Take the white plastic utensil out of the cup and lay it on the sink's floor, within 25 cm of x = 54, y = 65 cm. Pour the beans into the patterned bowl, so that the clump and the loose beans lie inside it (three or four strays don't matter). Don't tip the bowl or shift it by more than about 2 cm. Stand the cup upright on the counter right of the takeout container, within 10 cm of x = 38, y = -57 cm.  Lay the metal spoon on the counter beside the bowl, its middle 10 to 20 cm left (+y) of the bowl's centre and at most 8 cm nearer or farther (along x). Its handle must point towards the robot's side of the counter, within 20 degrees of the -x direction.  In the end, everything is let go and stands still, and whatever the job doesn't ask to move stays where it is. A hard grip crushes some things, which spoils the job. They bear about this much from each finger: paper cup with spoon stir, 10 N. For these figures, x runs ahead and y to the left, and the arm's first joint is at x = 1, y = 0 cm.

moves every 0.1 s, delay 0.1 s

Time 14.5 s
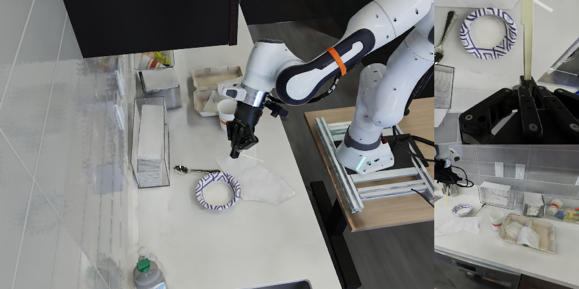C550 R514721420474588460553478418006e640627472

R501508463502509496494
R500509457502510496494
R499508465502508497494
R498509464501508497493
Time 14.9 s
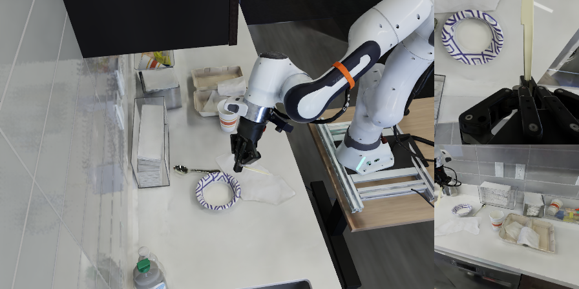C550 R516723408476590464546477414006e637627470

R498510463501509496493
R498510458502510495493
R498508465501508497493
R498509462500508497493
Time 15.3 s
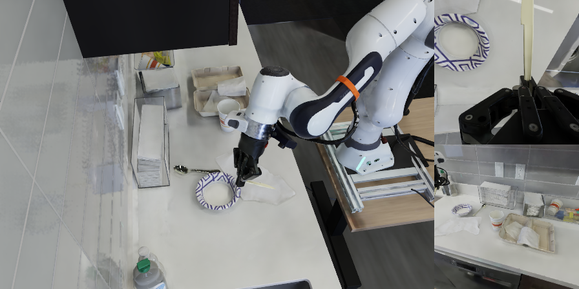C550 R517725398479592468537477410006e631628468

R498511461500509496494
R499514456501510495493
R499511463500507496493
R499513460499507496493
